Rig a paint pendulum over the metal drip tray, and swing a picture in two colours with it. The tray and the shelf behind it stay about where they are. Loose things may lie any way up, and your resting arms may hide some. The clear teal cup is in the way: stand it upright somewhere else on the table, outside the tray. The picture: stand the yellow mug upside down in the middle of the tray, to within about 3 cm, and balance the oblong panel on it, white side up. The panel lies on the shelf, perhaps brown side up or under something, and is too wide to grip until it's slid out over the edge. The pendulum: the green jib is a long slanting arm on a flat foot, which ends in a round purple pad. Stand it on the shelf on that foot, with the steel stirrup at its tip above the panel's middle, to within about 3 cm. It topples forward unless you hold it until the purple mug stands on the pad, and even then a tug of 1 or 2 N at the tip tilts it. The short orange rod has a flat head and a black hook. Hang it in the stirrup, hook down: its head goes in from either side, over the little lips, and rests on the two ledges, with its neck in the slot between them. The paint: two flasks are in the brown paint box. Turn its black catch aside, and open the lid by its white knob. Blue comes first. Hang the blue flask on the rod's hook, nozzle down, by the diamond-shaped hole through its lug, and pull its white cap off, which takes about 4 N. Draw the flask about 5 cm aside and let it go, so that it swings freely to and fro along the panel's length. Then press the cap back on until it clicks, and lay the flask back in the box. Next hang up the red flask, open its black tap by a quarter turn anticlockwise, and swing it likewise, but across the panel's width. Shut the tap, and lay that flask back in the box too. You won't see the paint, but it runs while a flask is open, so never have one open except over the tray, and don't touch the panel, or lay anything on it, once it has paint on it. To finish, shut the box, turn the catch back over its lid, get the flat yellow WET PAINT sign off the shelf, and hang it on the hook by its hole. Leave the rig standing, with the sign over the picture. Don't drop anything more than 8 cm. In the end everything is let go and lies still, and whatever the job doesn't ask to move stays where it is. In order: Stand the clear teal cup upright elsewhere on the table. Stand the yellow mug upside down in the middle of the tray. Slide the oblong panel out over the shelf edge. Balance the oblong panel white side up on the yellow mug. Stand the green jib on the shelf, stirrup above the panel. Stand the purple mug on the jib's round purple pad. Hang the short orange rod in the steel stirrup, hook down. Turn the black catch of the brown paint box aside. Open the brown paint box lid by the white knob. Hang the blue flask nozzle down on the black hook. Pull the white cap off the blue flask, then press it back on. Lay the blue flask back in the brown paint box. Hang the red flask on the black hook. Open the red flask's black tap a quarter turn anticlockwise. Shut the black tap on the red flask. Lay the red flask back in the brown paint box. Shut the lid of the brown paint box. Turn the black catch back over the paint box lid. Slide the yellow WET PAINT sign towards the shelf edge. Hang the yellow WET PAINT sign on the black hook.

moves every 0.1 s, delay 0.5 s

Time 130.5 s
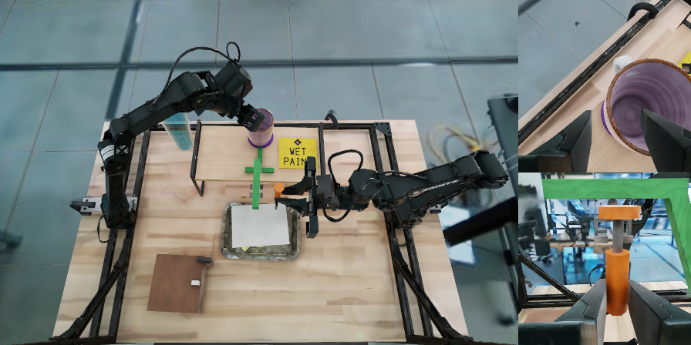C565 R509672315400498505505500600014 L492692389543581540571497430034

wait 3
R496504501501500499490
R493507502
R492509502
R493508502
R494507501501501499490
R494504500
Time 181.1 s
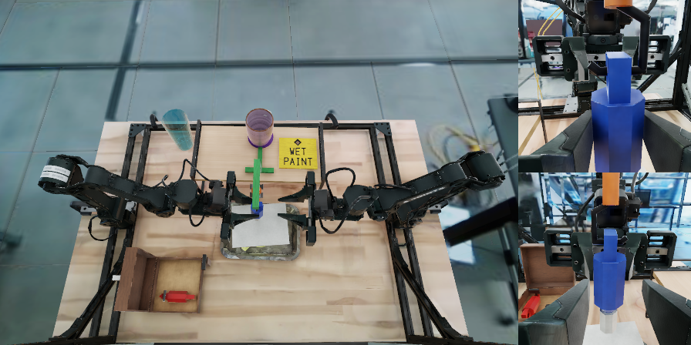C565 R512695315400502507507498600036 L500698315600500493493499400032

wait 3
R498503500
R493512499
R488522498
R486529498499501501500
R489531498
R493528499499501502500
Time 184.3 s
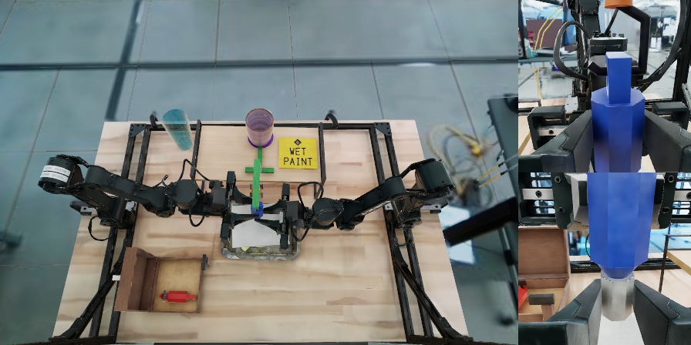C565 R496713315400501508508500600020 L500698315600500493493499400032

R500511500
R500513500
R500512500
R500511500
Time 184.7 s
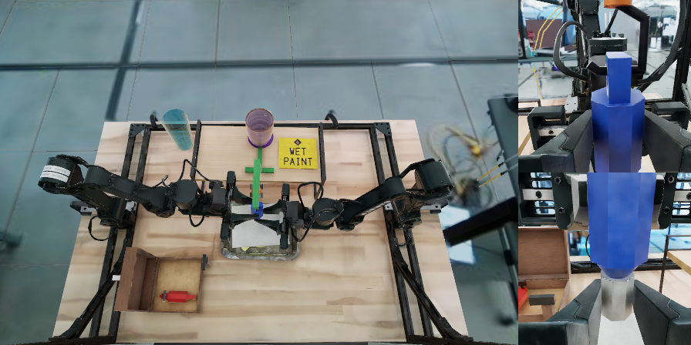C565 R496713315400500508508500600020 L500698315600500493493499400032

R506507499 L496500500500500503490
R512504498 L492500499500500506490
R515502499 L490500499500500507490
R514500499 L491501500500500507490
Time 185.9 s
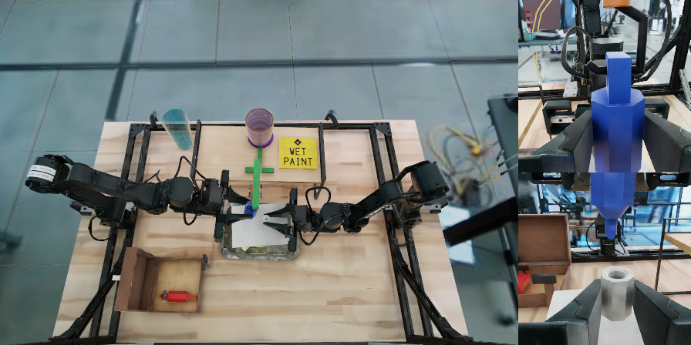C565 R503720315400501508508500600020 L496698315599512493493498400032

R505500500 L497500499499500503490
R505500500 L497500500500500503490
R506500500 L497499500500500502490
R505500500 L497499500500500502490
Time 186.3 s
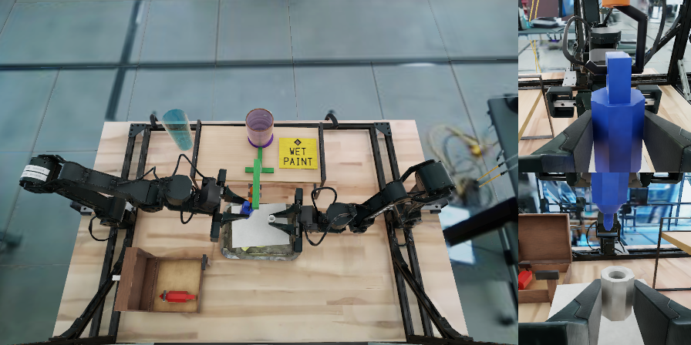C565 R507720314400501508508500600020 L493698315598518493493498400032

R505500500 L497499500
R505500500 L497499500500500502490
R505500499 L497500500500500503490
R504500500 L497501499
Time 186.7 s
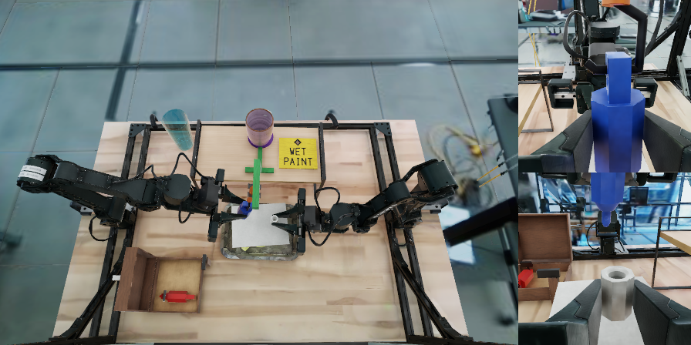C565 R509720314400501508508500600020 L492698315597522493493497400032

R504501500 L497500500500500502490
R505501499 L497500500
R505500499 L498500500500500502490
R504500500 L497500500
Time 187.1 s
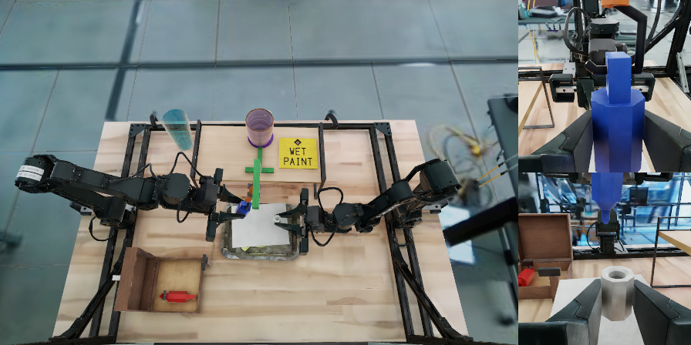C565 R511720314400501508508500600020 L491698315597524493493497400032

R504500500 L497500500500500503490
R504500500
R502499500
hold
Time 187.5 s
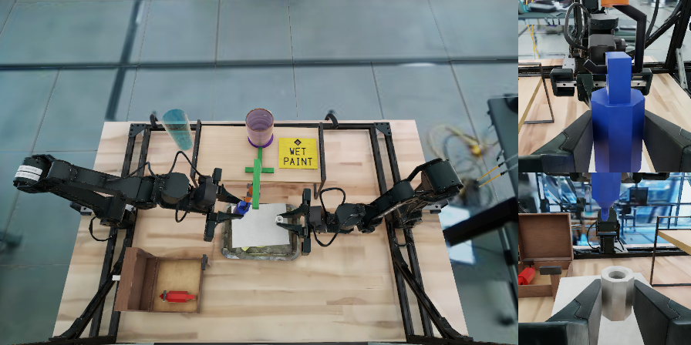C565 R512720314400501508508500600020 L490698315596527493493497400032

hold
hold
L500500500500500500535
L500500500500500500535
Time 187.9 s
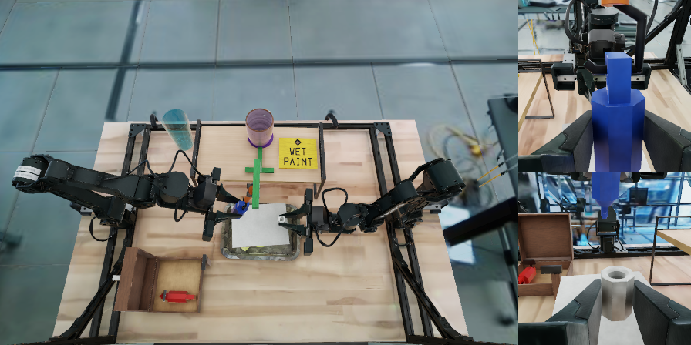C565 R514720314400501508508500600020 L489697315595529493493496400032

L500500500500500500530
L500500500500500500511
hold
hold
hold
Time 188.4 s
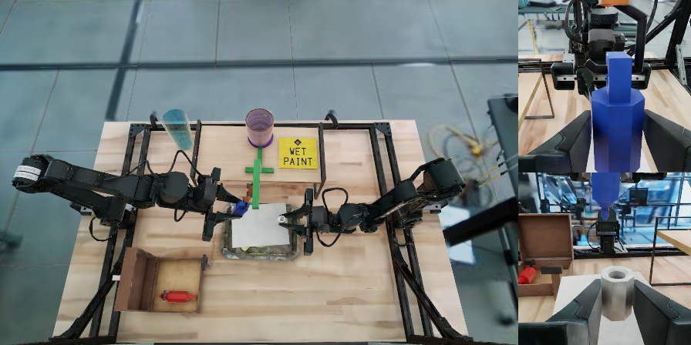C565 R514720314400501508508500600020 L489697315595529493493496400045

hold
hold
hold
hold
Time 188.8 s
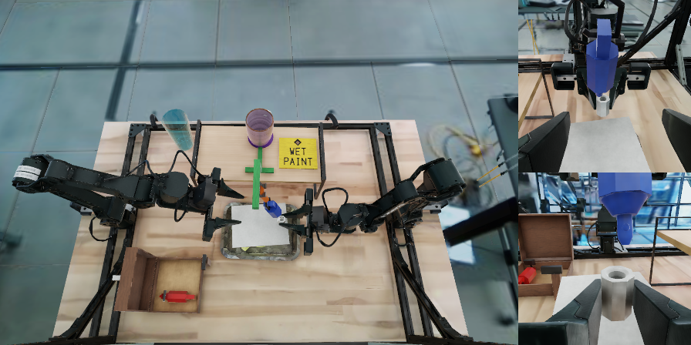C565 R514720314400501508508500600020 L489697315595529493493496400065

hold
hold
hold
hold
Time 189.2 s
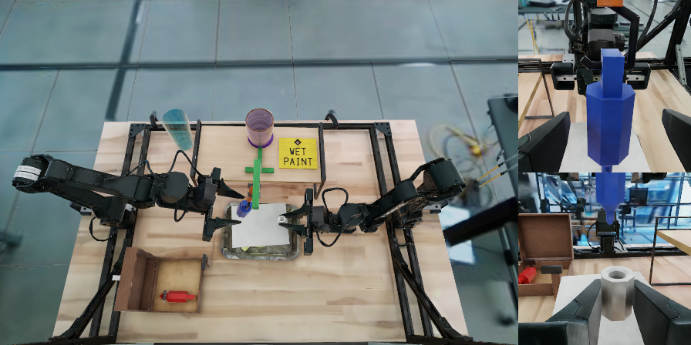C565 R514720314400501508508500600020 L489697315595529493493496400065

hold
hold
hold
hold
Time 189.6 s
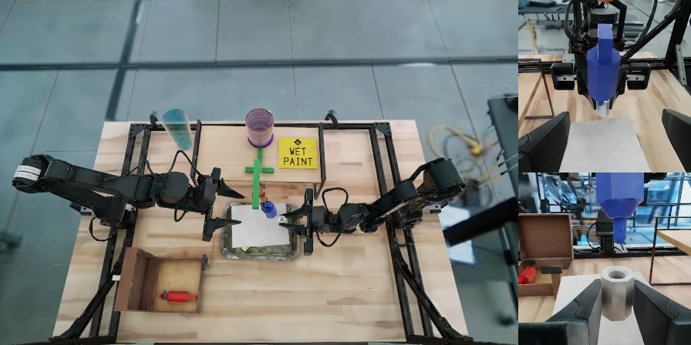C565 R514720314400501508508500600020 L489697315595529493493496400065

hold
hold
hold
hold
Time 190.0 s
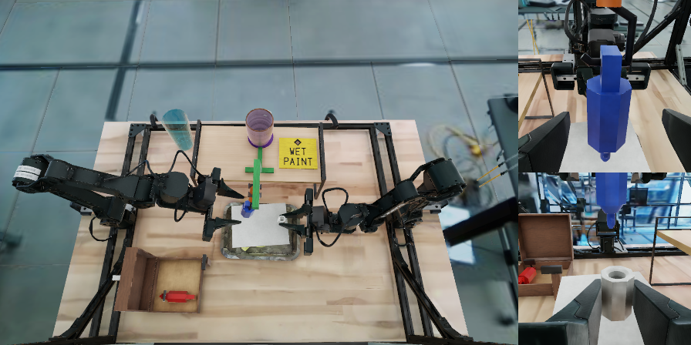C565 R514720314400501508508500600020 L489697315595529493493496400065

hold
hold
hold
hold
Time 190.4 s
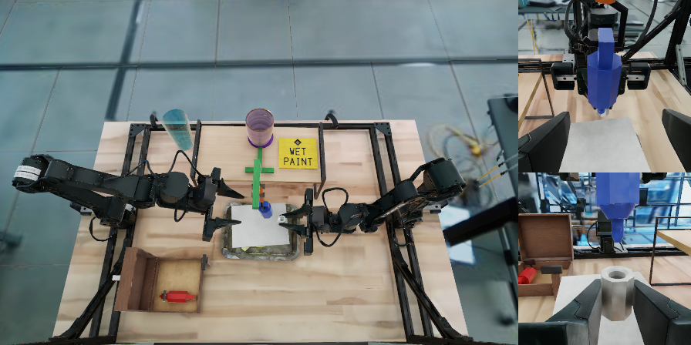C565 R514720314400501508508500600020 L489697315595529493493496400065

hold
hold
hold
hold
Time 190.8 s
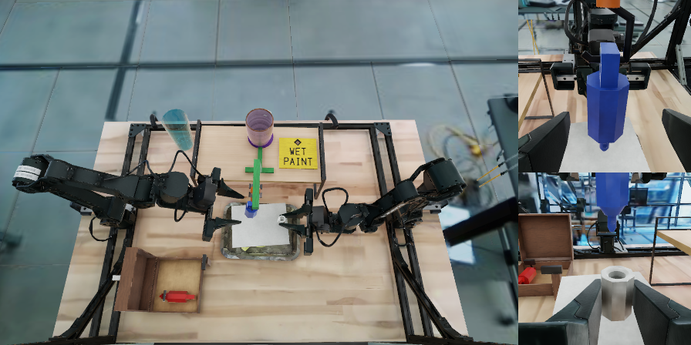C565 R514720314400501508508500600020 L489697315595529493493496400065

hold
hold
hold
hold
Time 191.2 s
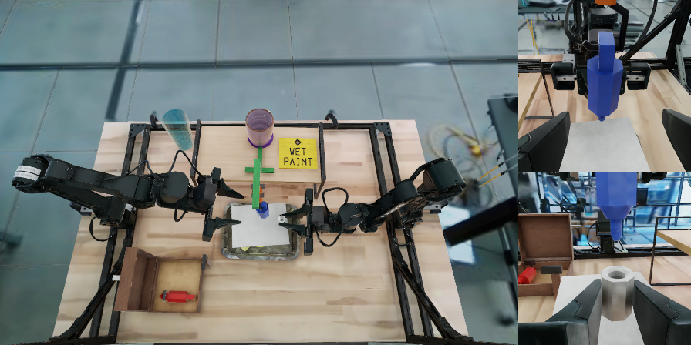C565 R514720314400501508508500600020 L489697315595529493493496400065

hold
hold
hold
hold
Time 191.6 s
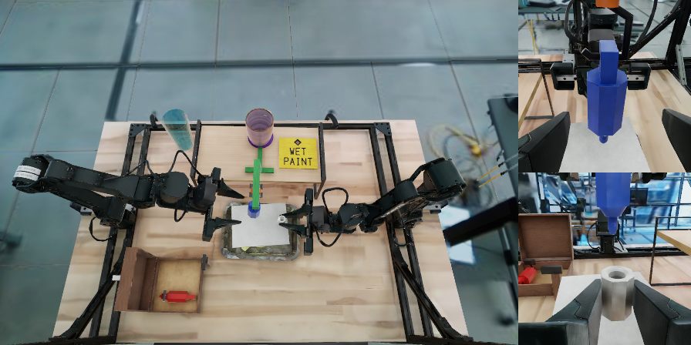C565 R514720314400501508508500600020 L489697315595529493493496400065

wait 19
L506501500500500496484
L512502501500500491484
L512502501500500490490
R494500500 L510502501501500492500
R488500501 L510502500501500494500
R485500501 L510502500500499493500
R486500501 L510503501500499493500
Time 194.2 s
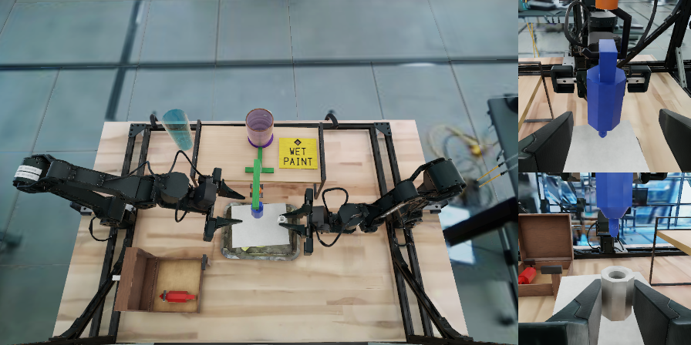C565 R514720314400501508508500600020 L490697315596526493493496400056

R487500501 L509502501500499494500
R488500501 L508500501500499494500
R489500500 L507501501500499495500
R490501500 L506502501501499496500
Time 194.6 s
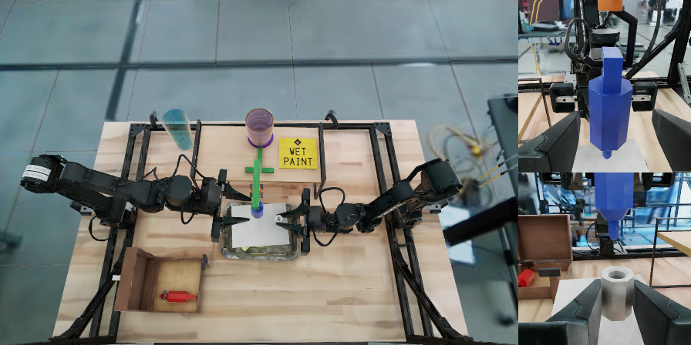C565 R511719314400500509509500600020 L495698315599515493493498400051

R491500500 L506501501501499496500
R492500501 L505501501500499496500
R495500500 L503501500
R495501500 L501502500
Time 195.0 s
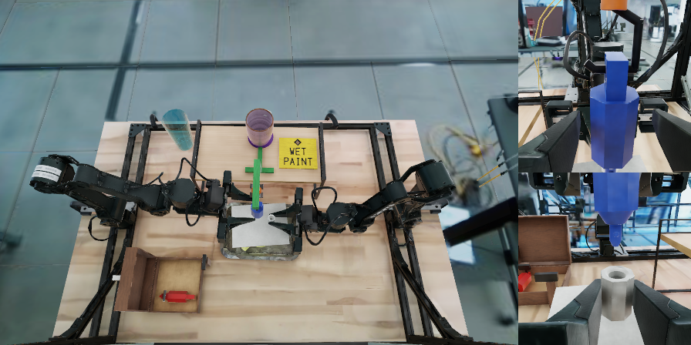C565 R506719315400500509509500600020 L498698315600506494494498400051

R495501500
R494500500
R494500500
R495500500
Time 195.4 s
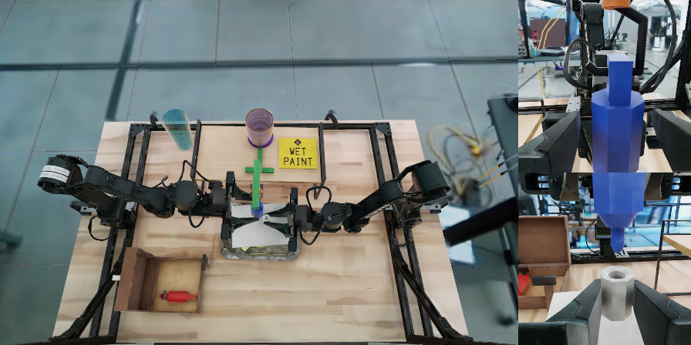C565 R503719315400501509509500600020 L500698315600500495495499400051

R495500500
R496501500
R496501499
R496501500
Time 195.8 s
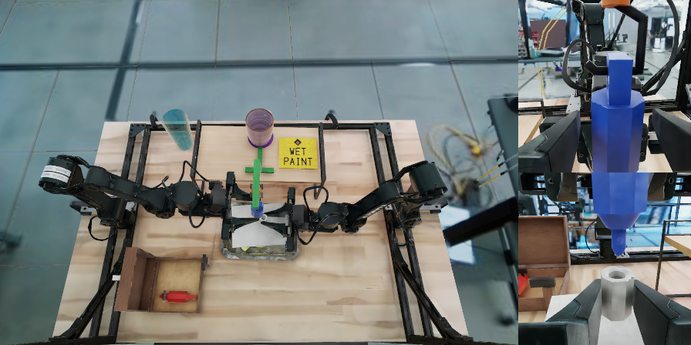C565 R501719315400501509509500600020 L500698315600500495495499400051

R496500500
R495500500
R495500500
R496501500
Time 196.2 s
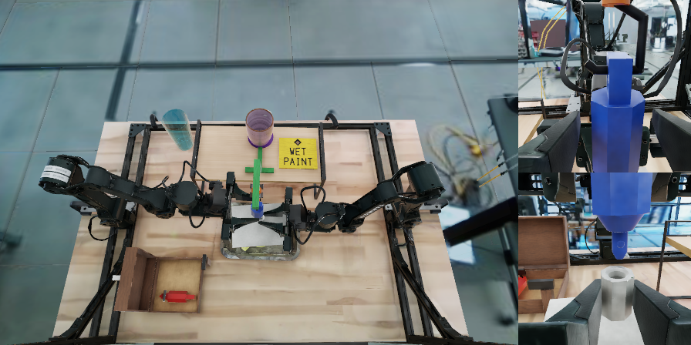C565 R499719315400501509509500600020 L500699315600500495495499400051

R498501500 L500500499500500500460
L500500500500499500460
L500500501500500500461
L500499501500500500469
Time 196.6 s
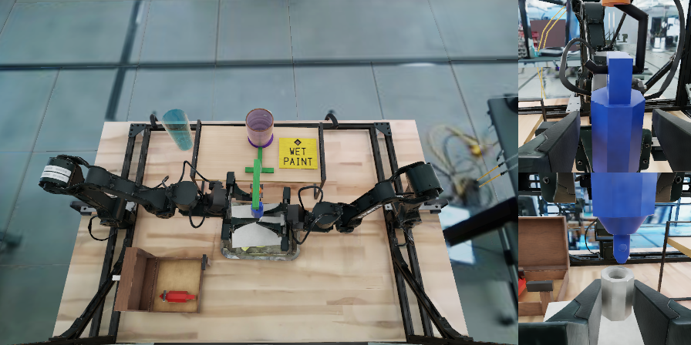C565 R497719315400501509509500600020 L500699315600500495495499400051

L500500501500500500469
L500500500500500500469
L500498500
L500496500
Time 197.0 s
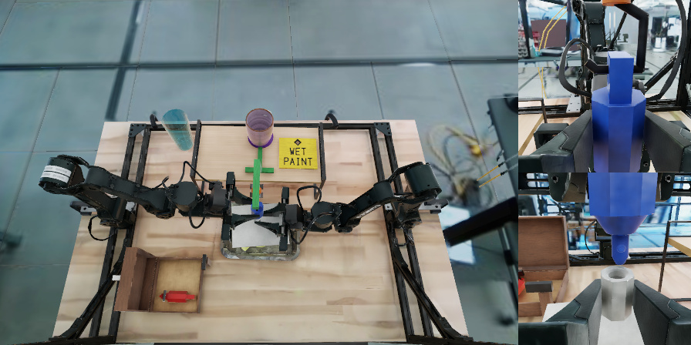C565 R497719315400501509509500600020 L500699315600500496496499400032

L500497500
L500497500
L500498500
hold
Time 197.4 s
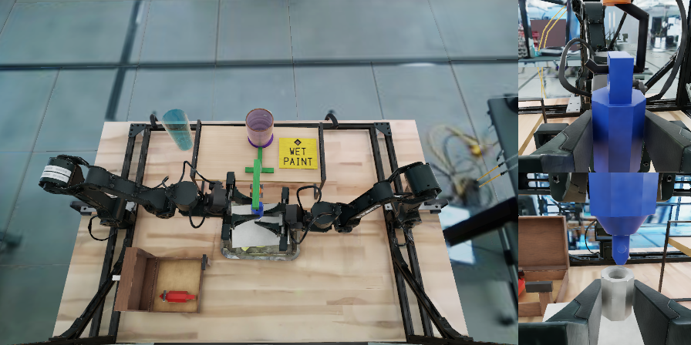C565 R496719315400501508508500600020 L500699315600500495495499400032

hold
R501495501
R501491501501499500490
R501489501 L500498500
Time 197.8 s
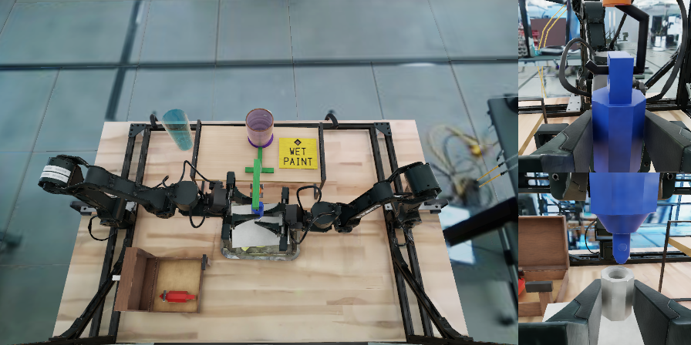C565 R496719315400501508508500600020 L500698315600501495495499400032

R500490500
R500491500
R500492500
R500493500
R500492500
R500491499
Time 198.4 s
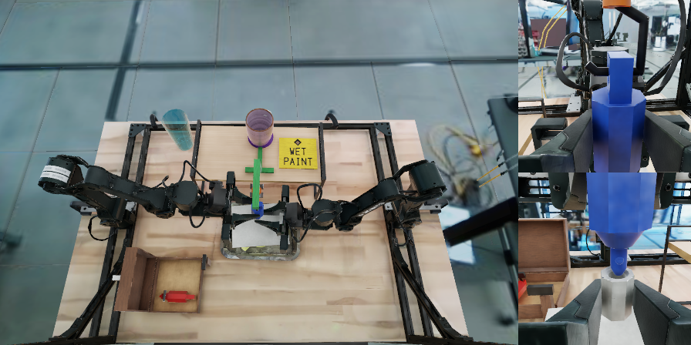C565 R497717316400501507507499600020 L500698315600501495495499400032

R500491499
R500493500
R499495500
R499496500
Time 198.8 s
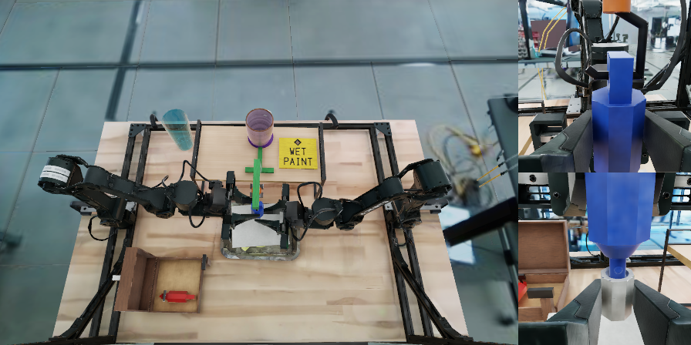C565 R497715316400502507507499600020 L500698315600500495495499400032

R500498499
R500498499
R500498500
R500498500
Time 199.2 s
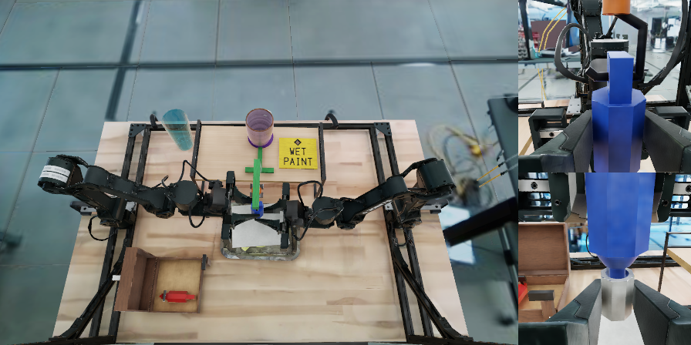C565 R497713316400502507507499600020 L500698315600500495495499400032

R499497500
R500498500
R500498500
R500498499
R500498500
R500498500
R500497500 L500500500
R500495500 L500501500
R500495499
R499497499
R499497500 L499502500
R500497500 L499502500
R500497500 L500502500
R500498500
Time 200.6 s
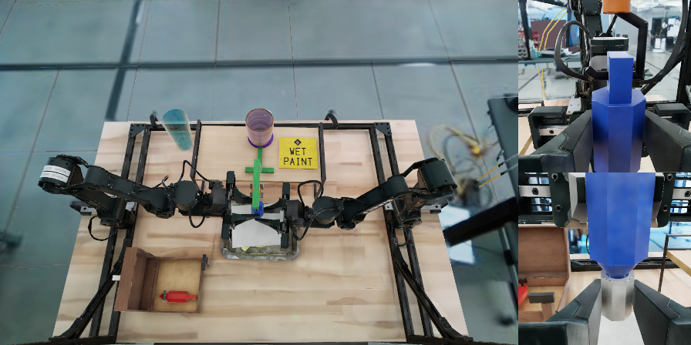C565 R497713316400502507507499600020 L500698315600500495495499400032

hold
R500498500
R500498500
R500498500
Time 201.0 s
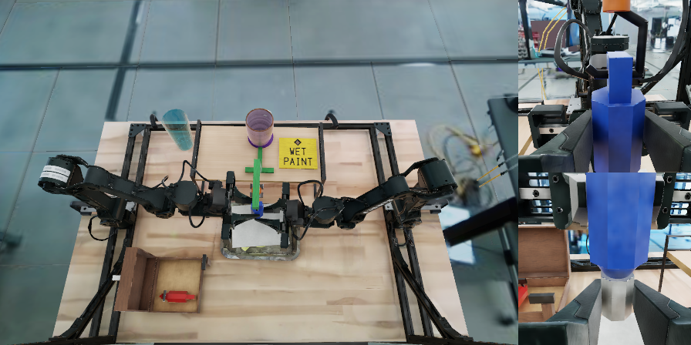C565 R497712316400502507507499600020 L500698315600500495495499400032

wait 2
R500499500500500500523
R500499499500499500523
R500498500500500500520
R500502500
R500503500
R500503500
R500502500
R506503499500500500509
R512504499500500499509
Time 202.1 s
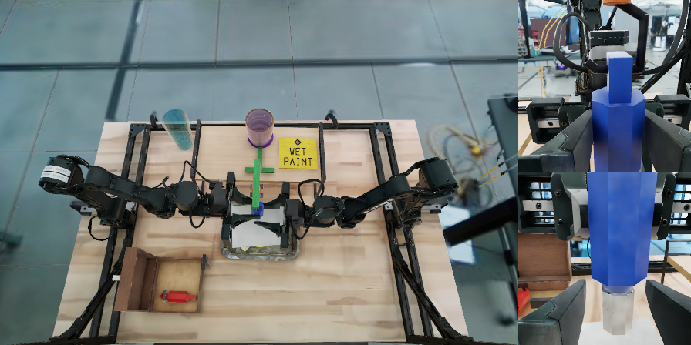C565 R497711316400501507507499600041 L500699315600501495495499400032

R515504499500500499506
R514504499
R513500499
R513496499
R512494499
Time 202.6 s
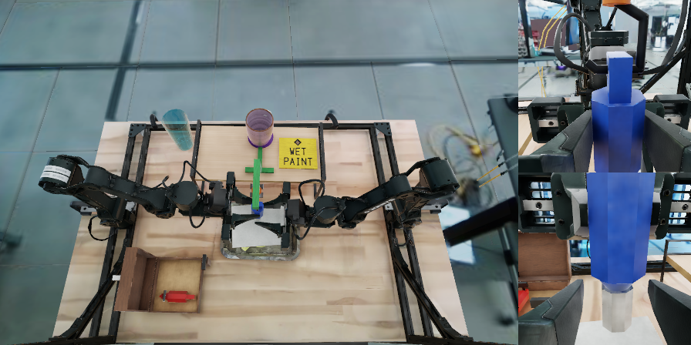C565 R498711315400500507507499600046 L500699315600501495495499400032

R510496500
R508495500 L500499503
R506495500 L499497505500501500490
R504495500 L499496505
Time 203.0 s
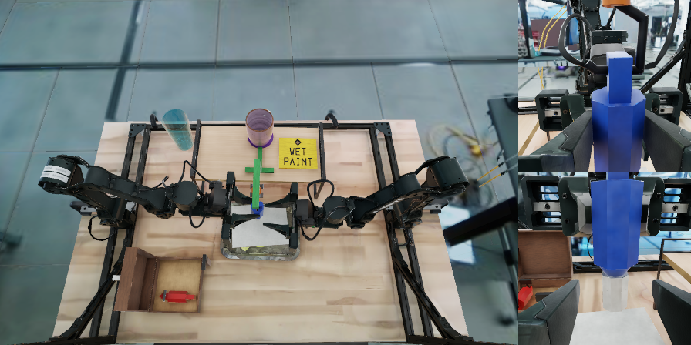C565 R503710315400500507507499600050 L500698315600500495495499400032

R504495500 L500497505500502500490
R504494501 L500497505
R503496501 L500498504
R502498500 L500498502
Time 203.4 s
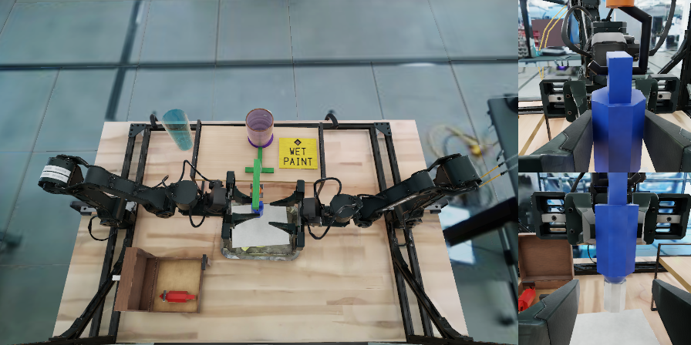C565 R507706315400500507507499600050 L500698316600501496496499400032

R502498500 L500498503
R502498500 L500499504
R502498500 L501499505
R502499500 L501499504
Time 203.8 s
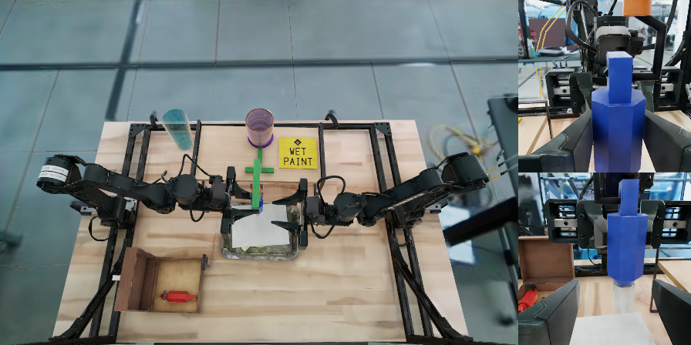C565 R508703315400500507507499600050 L500697318600501493493499400032

R502499500 L501500503
R502499500 L500500503
R502499500 L500500504
R502499500 L500500504
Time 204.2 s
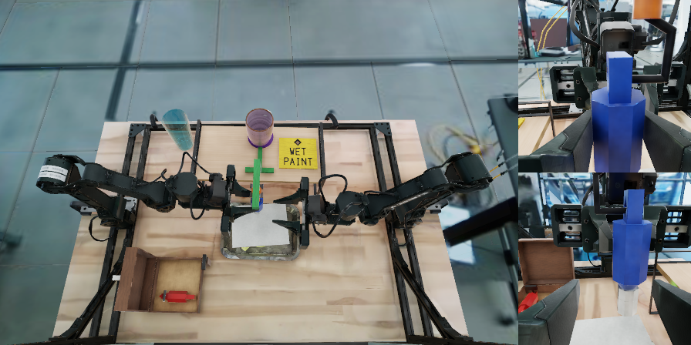C565 R509701315400500507507499600050 L500697320600501494494499400032

R501498500 L501500504
R501499501 L501500504
R502499500 L501499504
R502499500 L500499503
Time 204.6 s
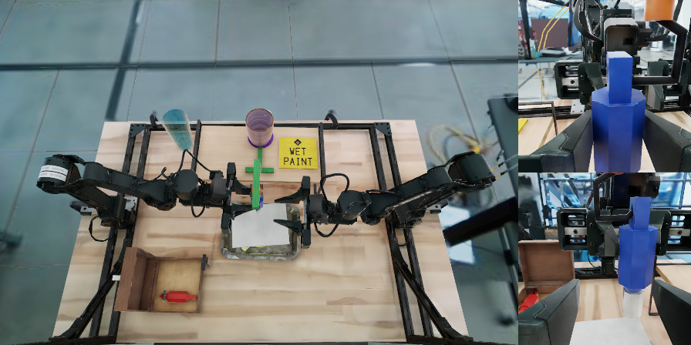C565 R510700315400500507507499600050 L500697321600501494494499400032

R501499500 L500499503
hold
hold
R500503500
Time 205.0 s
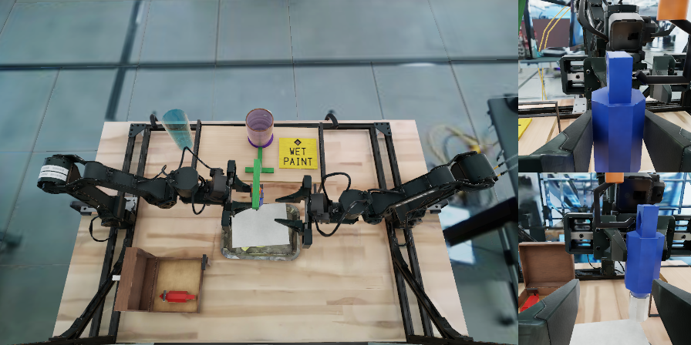C565 R510698315400500507507499600050 L501697323600501494494499400032

R500503500
R501503500
R501503500
R500502500
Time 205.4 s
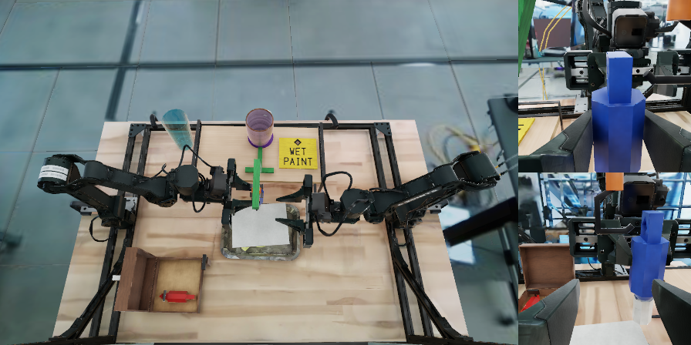C565 R511697314400500507507499600050 L501697324600501494494499400032

R500503500
hold
hold
R500502501
R500502501
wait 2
L500503500499502502490
L500507499493506507490
L498513498486511513490
L495516497480513518490
L491514496478513519490
L489511496480510518490
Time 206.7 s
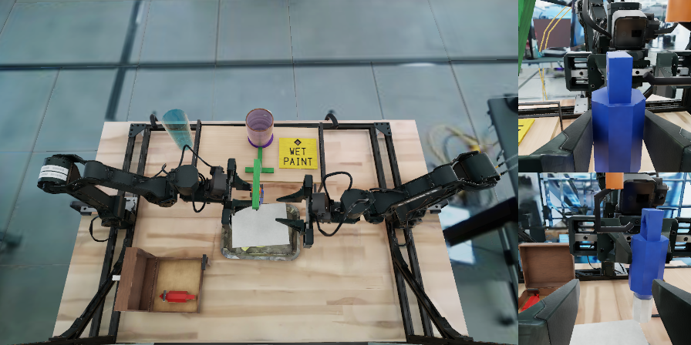C565 R511697314400500507507499600050 L501697324600501493493499400032

L491506497486506512490
L496501499494502505490
hold
hold
